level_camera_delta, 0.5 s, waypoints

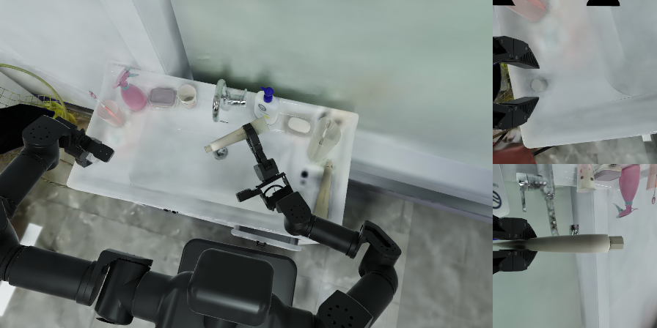R 1 945 372, -41 -25 88, 18 -97 -19, 12. L -564 1096 328, -21 97 9, -46 -2 -89, 50. Camera 1158, 0 97 26, 100 0 0

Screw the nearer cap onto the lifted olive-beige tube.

R506498503506500494488 L489505500501498498501
